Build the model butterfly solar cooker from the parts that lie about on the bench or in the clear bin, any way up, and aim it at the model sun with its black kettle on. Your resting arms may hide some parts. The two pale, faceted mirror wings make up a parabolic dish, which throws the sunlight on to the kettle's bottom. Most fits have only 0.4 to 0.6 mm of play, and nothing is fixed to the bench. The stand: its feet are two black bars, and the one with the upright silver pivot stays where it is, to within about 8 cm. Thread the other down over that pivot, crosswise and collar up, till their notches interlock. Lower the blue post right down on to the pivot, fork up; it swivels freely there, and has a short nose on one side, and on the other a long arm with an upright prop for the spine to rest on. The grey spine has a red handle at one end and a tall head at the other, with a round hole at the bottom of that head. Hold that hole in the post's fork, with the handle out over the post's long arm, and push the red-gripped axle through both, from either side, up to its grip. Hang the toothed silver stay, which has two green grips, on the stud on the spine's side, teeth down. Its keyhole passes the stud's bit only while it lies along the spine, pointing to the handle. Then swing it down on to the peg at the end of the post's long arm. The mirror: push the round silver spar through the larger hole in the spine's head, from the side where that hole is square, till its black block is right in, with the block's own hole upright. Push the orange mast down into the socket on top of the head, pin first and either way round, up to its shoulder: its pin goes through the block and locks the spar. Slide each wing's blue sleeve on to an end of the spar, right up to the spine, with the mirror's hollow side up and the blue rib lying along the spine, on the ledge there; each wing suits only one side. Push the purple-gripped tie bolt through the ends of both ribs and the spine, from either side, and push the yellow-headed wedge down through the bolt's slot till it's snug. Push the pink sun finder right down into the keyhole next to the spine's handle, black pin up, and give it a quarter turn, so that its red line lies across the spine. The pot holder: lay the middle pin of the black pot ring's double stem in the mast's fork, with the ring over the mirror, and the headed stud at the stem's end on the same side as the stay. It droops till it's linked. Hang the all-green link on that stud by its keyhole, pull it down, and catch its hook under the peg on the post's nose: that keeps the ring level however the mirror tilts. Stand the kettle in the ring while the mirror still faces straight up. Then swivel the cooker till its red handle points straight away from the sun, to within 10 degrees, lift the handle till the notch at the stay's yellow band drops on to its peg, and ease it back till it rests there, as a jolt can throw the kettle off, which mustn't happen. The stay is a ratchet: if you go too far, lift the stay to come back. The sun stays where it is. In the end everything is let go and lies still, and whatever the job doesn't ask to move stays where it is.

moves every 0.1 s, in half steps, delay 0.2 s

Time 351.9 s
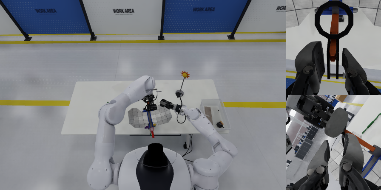C556 R526752400408488537513580558022e618746307 L504760404505600504401506485026e455678340

L498478499
L491460501
L483450504504500501500
L458458509508502501500
L436470509510506502500
L452484507506502500500e469468486
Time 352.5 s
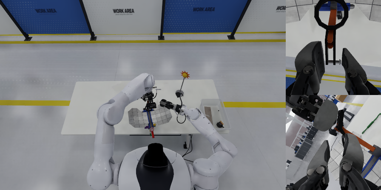C556 R526752400408488537513580558022e618746307 L502753404505600505401506486026e453675338

L452496507506502500500e469476486
L436508509510506502500
L423512510508506501500
L450506506
L452512507506502500500
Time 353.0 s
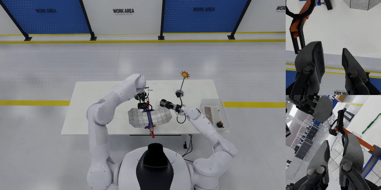C556 R526752400408488537513580558022e618746307 L488752406505599512401506491026e443668335

L442518509511504500500
L425524509508504501500
L451514504
L453518505506502500500
L444524510509504499500
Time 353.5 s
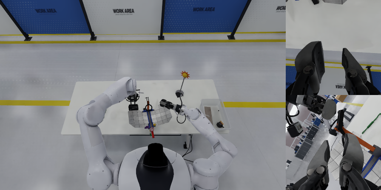C556 R526752400408488537513580558022e618746307 L473756409505598518400506494026e432668333

L428532508508504501500
L453522505506502500500
L456526502504502500500
L448532507506506500500
L432542508508504501500
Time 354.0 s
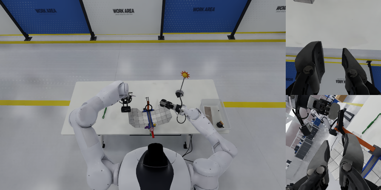C556 R526752400408488537513580558022e618746307 L461762411505597524400506498026e423669331

L456530502
L457532500504502501500
L450536508506504500500
L438548505506502500500
L458534503
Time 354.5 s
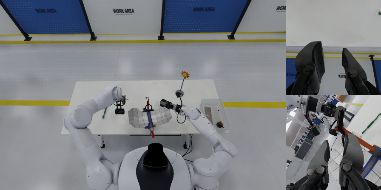C556 R526752400408488537513580558022e618746307 L449769413506595530400505503026e416673330

L461536502502502501500e471526497
L452540507506506500500e467532496
L441550507507502498500
L458534503
L460536503504502501500
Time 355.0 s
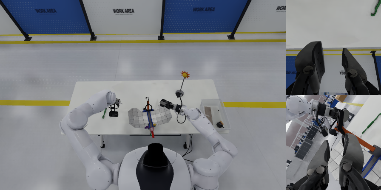C556 R526752400408488537513580558022e618746307 L437779415506594535400504507026e409679329

L453542509508504501500
L439556506506502500500
L458540503
L460538503504500501500
L456544508506504500500
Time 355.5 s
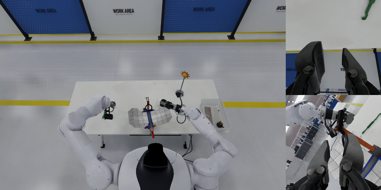C556 R526752400408488537513580558022e618746307 L426790416507592539401504510026e405685328

L445558504506502500500
L459540501
L462540502504502501500
L458546509506504502500
L447558505504502501500
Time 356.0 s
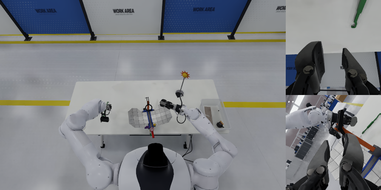C556 R526752400408488537513580558022e618746307 L417800418508590543401503512026e403692329

L461544502
L465536501504500501500
L472532506
L471534502504500501500
L477526504e494530498
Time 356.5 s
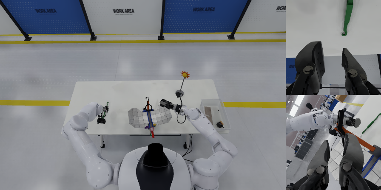C556 R526752400408488537513580558022e618746307 L408810419509588546401502515026e402700330

L484520502502502501500
L486514503
L487512501
L490510504
L492510503503502499500
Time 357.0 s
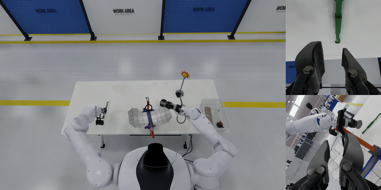C556 R526752400408488538513580558022e618746307 L403816419509588548401501516026e402706330

L492510503
L490512503
L492508503
hold
L503498503
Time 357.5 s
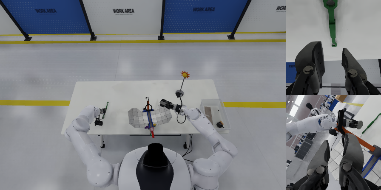C556 R526752400408488538513580558022e618746307 L401819420509587548401501516026e402709331

L503496503
L503496503
L501498503
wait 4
L502510507
L503520514502500501500
L506534517
L506540517
L504540517
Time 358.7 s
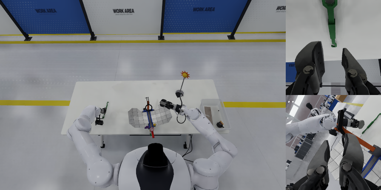C556 R526752400408488538513580558022e618746307 L401821422509586550401501516026e405712332

L502540516
L500532511
L500524506
L499514504
L499510502
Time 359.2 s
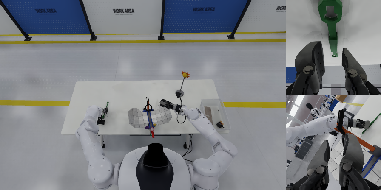C556 R526752400408488538513580558022e618746307 L402829427509586550401501517026e412723334

L500506500
L499504497
L499502497499500502473
L499502497499500502473
L499502497499500502485
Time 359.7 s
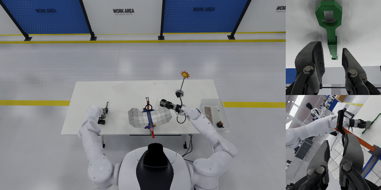C556 R526752400408488538513580558022e618746307 L402830427509586550401501516021e413726335

L498502499500500500491
L498502499500500500491
L498502499500500500491
hold
hold
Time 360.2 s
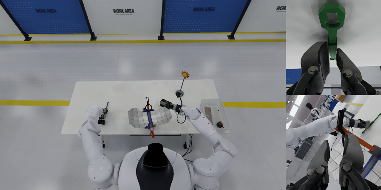C556 R526752400408488538513580558022e618746307 L402830427509586550401501517010e413726335

L501496498
L501490496
L502478494
L499468497
L497464501
L497464501
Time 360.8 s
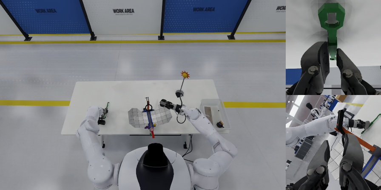C556 R526752400408488538513580558022e618746307 L403829426509587549401501517010e411723335

L497470503
L497476503
L497488501
L497494501
hold
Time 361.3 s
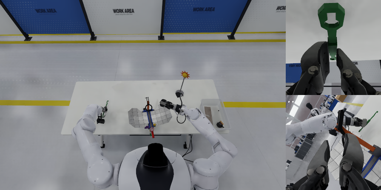C556 R526752400408488538513580558022e618746307 L403822426509586550401501517010e408716334

hold
L497498501
L497498501
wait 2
L510488496495494496491
L523478492488488491491
L542464491485482483491
L554456489484478481491
L558454489480478479491
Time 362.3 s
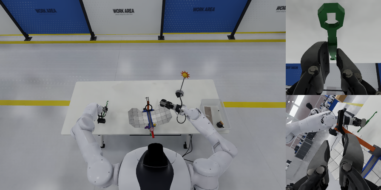C556 R526752400408488538513580558022e618746307 L406820424510589545401506510010e408713334

L560454489479478477491
L558454491480476479491
L560456489480476479491
L559456491481476477491
L561458492479476477491
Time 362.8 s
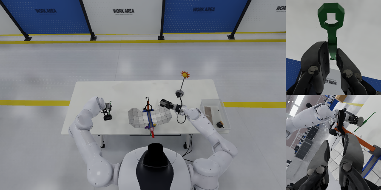C556 R526752400408488538513580558022e618746307 L419809420518594530404523485010e407706334

L559460491478476479491
L558462495480476479491
L558462495480476479491
L558464495480476479491
L557464497480476479491
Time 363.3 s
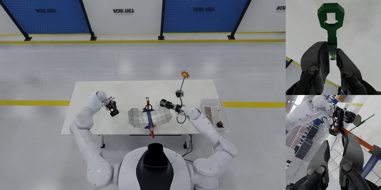C556 R526752400408488538513580558022e618746307 L433800417531593517417536457010e409703335

L558466495478476479491
L558468495478476479491
L556472494478476479491
L559472493478476479491e505514504
L561474494478476479491
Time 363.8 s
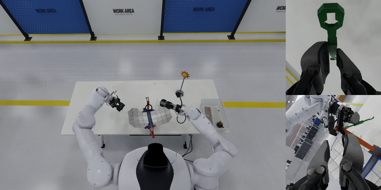C556 R526752400408488538513580558022e618746307 L447791415546588508437539433010e412703337

L563474493479476477491
L558476495480476481491
L561476494478476480491
L564476491478476479491
L566478490478476479491
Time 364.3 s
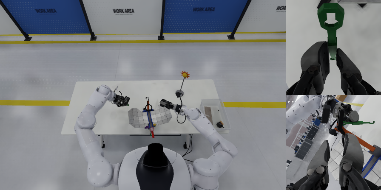C556 R526752400408488538513580558022e618746307 L462783413561579504462534414010e413706337

L565478489477476478491e502500501
L564480491477476478491e506494502
L562482490479478483491
L565482489479480483491
L558482489483484483491
